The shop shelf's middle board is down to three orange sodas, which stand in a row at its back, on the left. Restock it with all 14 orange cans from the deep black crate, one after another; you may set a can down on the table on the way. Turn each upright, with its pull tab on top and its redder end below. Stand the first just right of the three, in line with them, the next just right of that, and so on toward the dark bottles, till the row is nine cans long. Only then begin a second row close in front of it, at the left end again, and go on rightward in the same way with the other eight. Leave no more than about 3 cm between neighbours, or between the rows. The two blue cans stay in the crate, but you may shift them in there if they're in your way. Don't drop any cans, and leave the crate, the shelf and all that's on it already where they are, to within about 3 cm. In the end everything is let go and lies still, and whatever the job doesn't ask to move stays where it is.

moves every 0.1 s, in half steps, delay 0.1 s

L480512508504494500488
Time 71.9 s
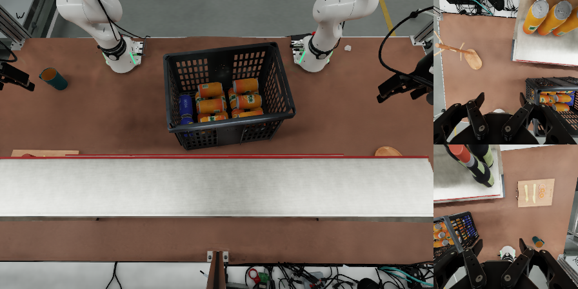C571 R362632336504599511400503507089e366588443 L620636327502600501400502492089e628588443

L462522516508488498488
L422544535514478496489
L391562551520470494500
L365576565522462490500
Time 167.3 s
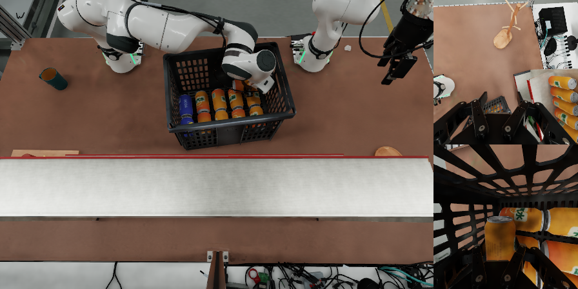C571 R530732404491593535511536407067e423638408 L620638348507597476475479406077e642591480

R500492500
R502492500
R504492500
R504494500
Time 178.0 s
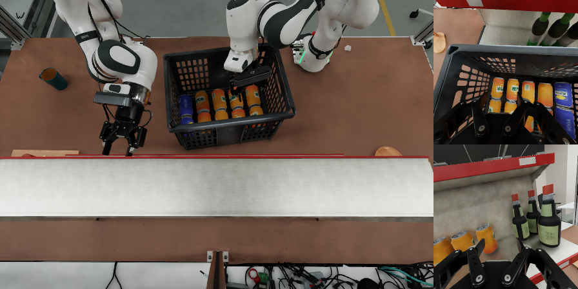C571 R420657293475516405408525529081e377589441 L529698364517593468403511479077e612590443

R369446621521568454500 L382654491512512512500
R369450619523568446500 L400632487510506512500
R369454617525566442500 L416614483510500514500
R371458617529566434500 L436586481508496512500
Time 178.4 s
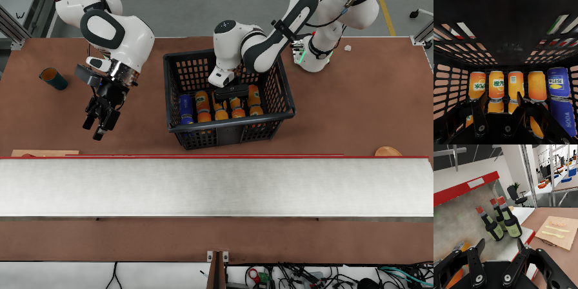C571 R398649311447540425439544566081e374587459 L512721366508596473401505490077e600597429

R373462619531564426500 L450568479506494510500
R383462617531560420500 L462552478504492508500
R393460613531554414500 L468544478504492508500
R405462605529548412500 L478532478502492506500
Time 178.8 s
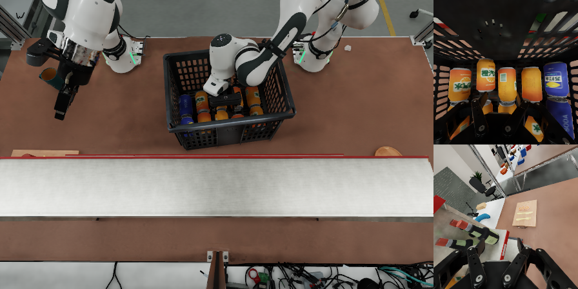C571 R380645326446567449481549585081e369587470 L506729366504597476401501490077e596602423

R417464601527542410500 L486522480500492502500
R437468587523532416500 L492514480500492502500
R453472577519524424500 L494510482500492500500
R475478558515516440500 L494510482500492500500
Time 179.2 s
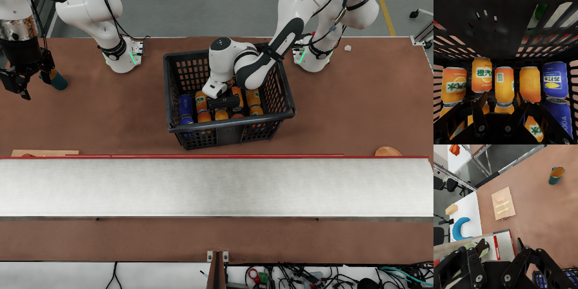C571 R364640340471590469525538589081e363589480 L504731366502597477401500489077e595604421

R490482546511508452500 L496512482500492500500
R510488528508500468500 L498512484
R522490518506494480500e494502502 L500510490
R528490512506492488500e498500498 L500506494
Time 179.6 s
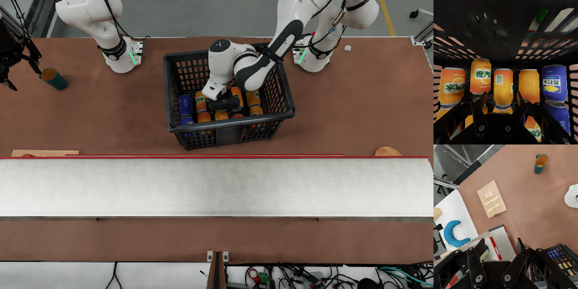C571 R358639346488596474540529587081e359591483 L504732364502597477401499487077e594604420

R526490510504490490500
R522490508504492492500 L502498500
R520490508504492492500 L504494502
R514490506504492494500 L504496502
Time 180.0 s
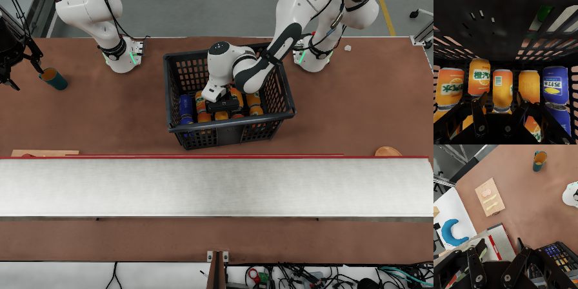C571 R359639347491596475540527588081e359591483 L503733363502597477401499486077e593605419

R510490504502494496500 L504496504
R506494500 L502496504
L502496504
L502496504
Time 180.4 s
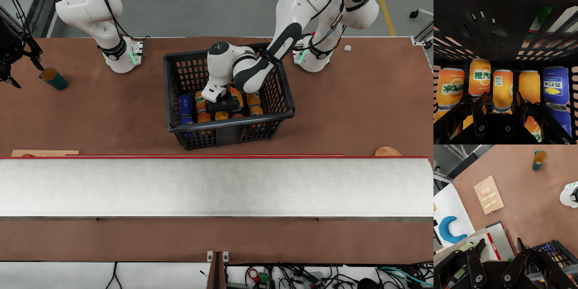C571 R361637348493597476538525589081e359591483 L503733363503597477401500486077e593605419

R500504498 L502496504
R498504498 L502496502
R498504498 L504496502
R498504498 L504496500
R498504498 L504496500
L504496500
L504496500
